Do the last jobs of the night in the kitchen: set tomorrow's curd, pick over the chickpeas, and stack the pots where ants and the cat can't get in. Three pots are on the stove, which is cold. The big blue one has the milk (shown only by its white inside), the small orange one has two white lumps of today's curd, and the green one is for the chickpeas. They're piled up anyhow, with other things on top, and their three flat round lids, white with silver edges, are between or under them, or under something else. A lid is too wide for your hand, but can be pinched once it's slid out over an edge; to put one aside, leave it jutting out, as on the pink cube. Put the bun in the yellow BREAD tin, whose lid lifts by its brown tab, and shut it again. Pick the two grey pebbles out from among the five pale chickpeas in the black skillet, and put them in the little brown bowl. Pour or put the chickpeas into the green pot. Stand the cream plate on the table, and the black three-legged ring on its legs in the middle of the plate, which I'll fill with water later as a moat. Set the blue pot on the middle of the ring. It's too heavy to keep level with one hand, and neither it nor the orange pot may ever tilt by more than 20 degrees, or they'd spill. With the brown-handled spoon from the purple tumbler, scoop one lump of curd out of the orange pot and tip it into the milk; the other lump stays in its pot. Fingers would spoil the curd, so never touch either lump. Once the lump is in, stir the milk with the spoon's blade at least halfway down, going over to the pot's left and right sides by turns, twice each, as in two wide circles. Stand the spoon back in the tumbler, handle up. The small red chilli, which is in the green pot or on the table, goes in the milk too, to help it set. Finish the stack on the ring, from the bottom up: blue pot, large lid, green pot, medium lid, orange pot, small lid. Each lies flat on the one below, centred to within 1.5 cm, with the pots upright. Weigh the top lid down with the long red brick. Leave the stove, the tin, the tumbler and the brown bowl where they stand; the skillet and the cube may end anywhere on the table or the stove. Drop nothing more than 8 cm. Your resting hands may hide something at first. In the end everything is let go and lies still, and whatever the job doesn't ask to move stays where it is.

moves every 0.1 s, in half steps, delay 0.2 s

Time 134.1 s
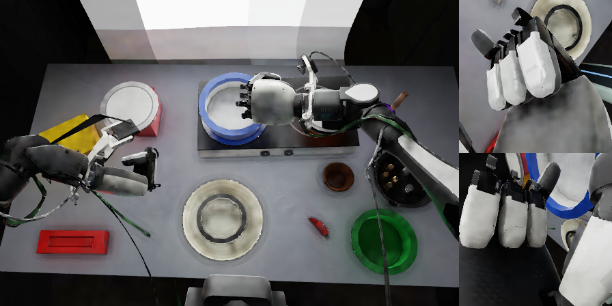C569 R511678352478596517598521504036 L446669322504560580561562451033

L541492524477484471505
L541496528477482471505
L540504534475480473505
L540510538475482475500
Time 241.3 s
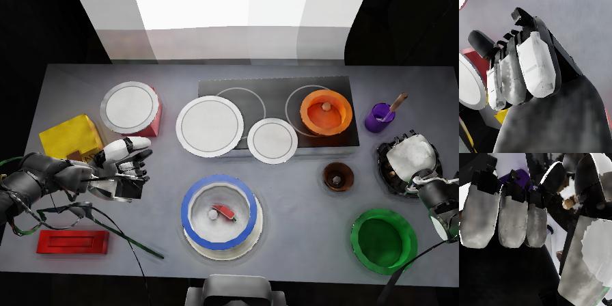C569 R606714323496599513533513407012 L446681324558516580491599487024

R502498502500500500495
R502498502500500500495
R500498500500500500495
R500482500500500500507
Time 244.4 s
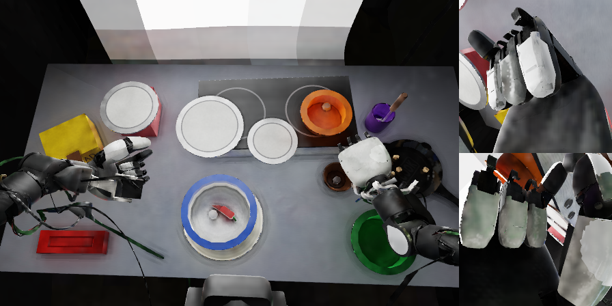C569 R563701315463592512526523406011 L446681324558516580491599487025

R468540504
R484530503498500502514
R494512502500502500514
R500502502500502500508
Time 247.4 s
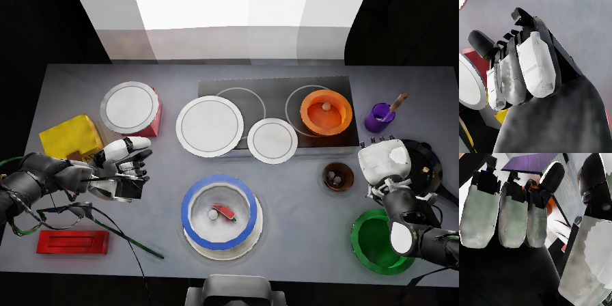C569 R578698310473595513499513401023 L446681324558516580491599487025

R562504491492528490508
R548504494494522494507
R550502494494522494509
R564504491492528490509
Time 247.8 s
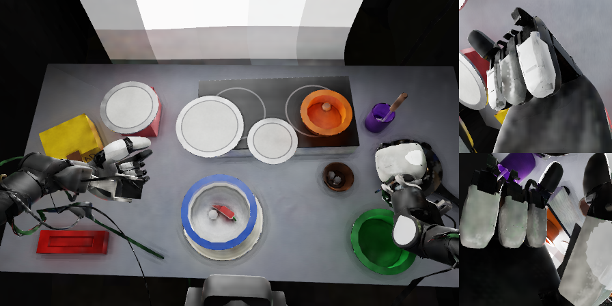C569 R588699308479597512484508402027 L446681324558516580491599487025

R548504494494522494507
R548504496494524494508
R562506491492528490507
R546506494496522496506
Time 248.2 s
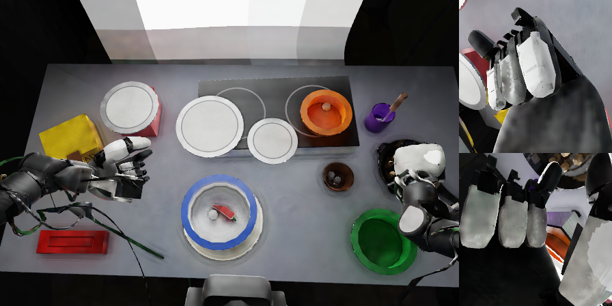C569 R598700306487599509470505405032 L446681324558516580491599487025

R548504494494522494505
R560506489492526490505
R546506494494524494500
R540504496496520494500
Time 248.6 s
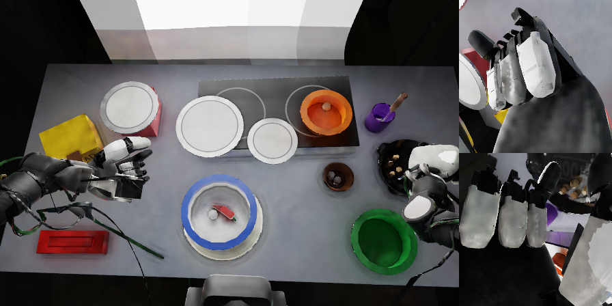C569 R608701304493600505454502411033 L446681324558516580491599487025

R538506496496518496500
R538506494496518496500
R534504496496516496500
R520502497496510496500
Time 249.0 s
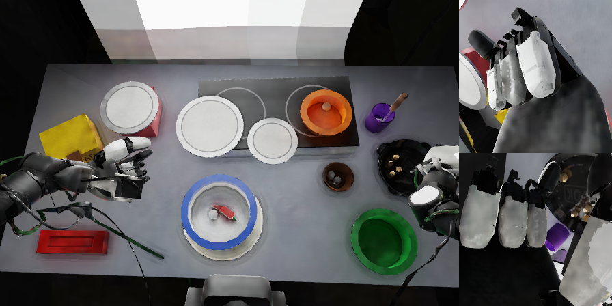C569 R616701303497600503443501418034 L446681324558516580491599487025

R516502497498508498500
R514504499498508498500
R518502499498508496500
R516502499498506498500
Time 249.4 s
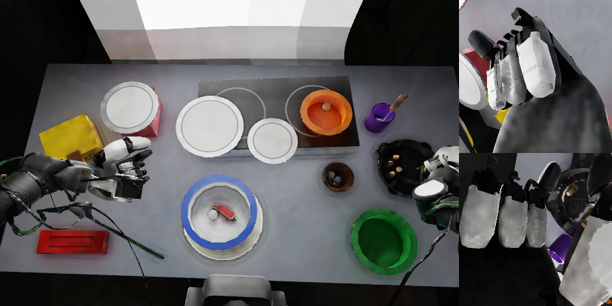C569 R619702302499600501439500421034 L446681324558516580491599487025

R516502497498506498500
R518502497498508498500
R512502497498506498500
R506502500
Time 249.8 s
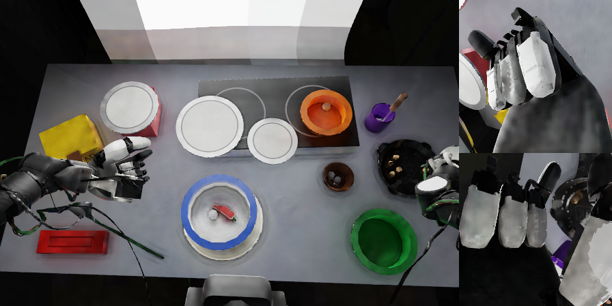C569 R622702302500600499435500424034 L446681324558516580491599487025

hold
hold
hold
hold
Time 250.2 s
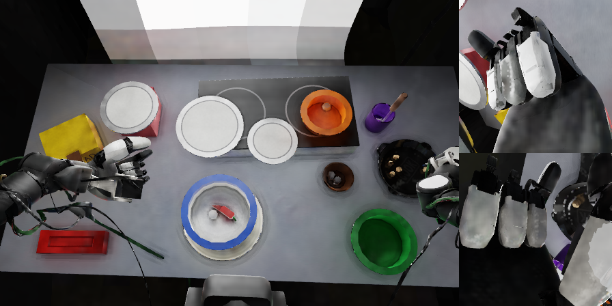C569 R623702302500600499434499425034 L446681324558516580491599487025

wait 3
R500520500
R500540498
R498554496
R496552496
R496536498
R498516498500498500464
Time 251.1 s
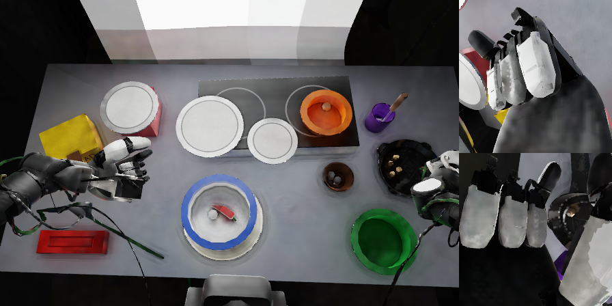C569 R623710301500600499433499426034 L446681324558516580491599487025

R498506500500500500464
R502500500500500498479
R502498500500500500488
R502498500502500500488
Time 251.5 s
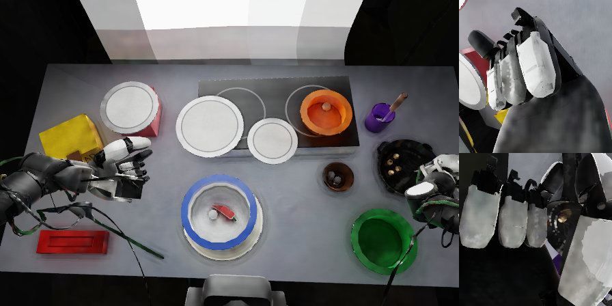C569 R623713301500600498434499425015 L446681324558516580491599487025

R502498502502500500488
R502484500
R500470500
R502458502
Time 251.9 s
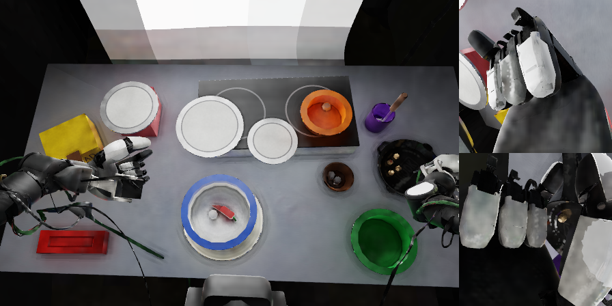C569 R623712301500600498434499425015 L446681324558516580491599487025

R504454504
R504468504
R504484502
R502496500
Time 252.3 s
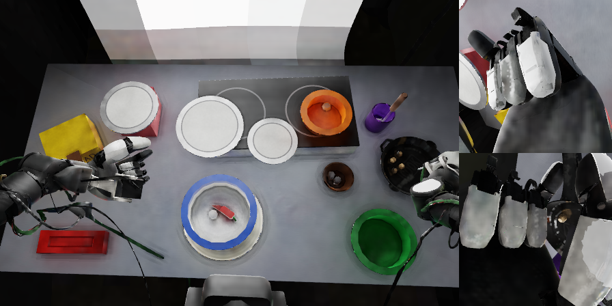C569 R623706301500600499434499425015 L446681324558516580491599487025

hold
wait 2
R487484477498498500490
R474472453496496502490
R480476461
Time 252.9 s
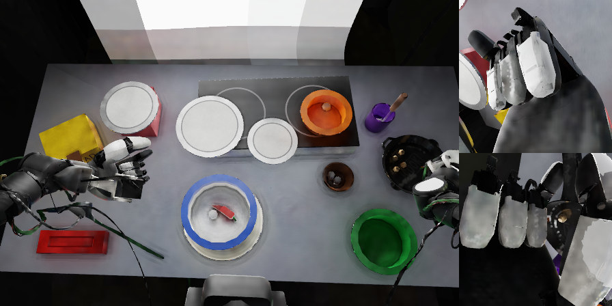C569 R622705299500600498434498425015 L446681324558516580491599487025

R484472461498498500490
R480466451498496500490
R478468451
R476468449498496500490
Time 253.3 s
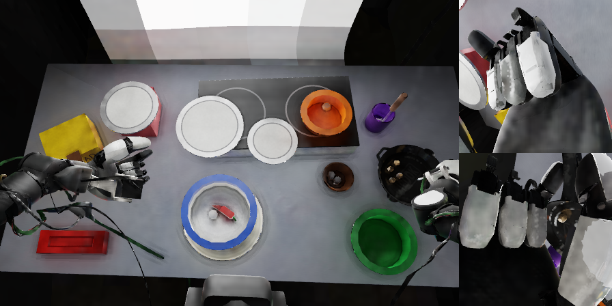C569 R617700291498600496436496423015 L446681324558516580491599487025

R473466443498494502490
R477468447
R475472447496496500490
R471476443496496500490
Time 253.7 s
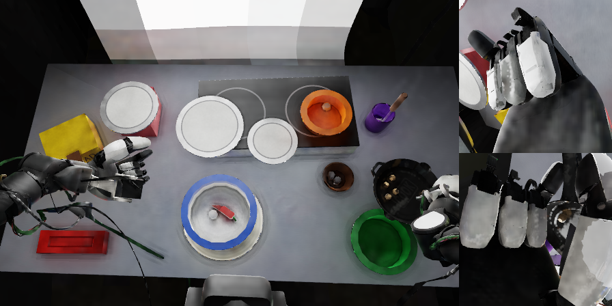C569 R611696282496600494439493421015 L446681324558516580491599487025

R473478447496496502490
R471484443496494502490
R469488439496494502490
R473490441496494500490
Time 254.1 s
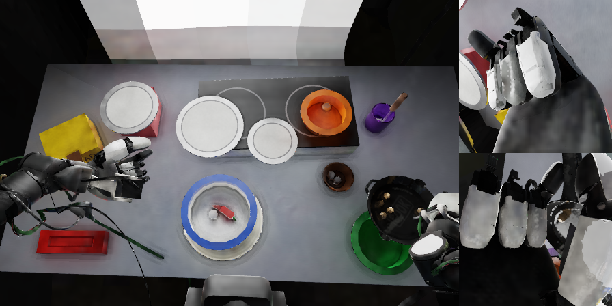C569 R605691270494600492441490420015 L446681324558516580491599487025

R471498441496494500490
R469500437496494500490
R471504441494494500490
R467510440494494502490
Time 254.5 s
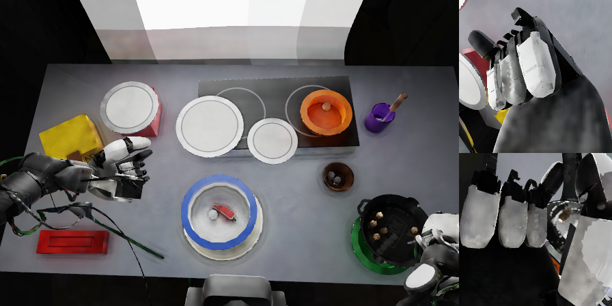C569 R599691259494599490444489418015 L446681324558516580491599487025

R465514438494494502490
R467512442494494502490
R461516440492498506490
R457516436490500506490
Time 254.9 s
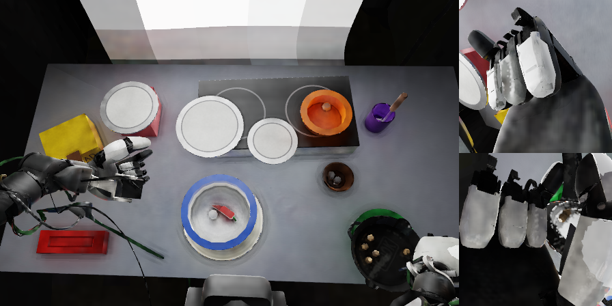C569 R593692248493599487447486416015 L446681324558516580491599487025

R463512446490500506490
R462506462485510513490
R461500478479522517490
R464490498483528519490
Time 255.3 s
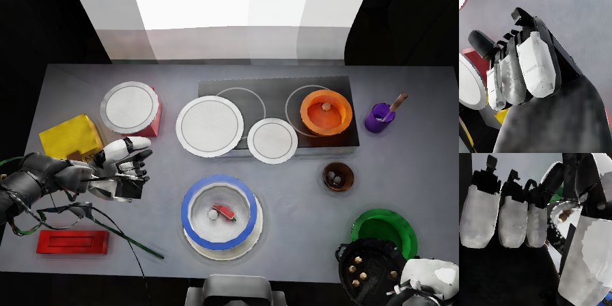C569 R586695238488597479447476419015 L446681324558516580491599487025

R468488508485530519490
R473488511483528519490
R475488515483530521490
R481488517481526525490
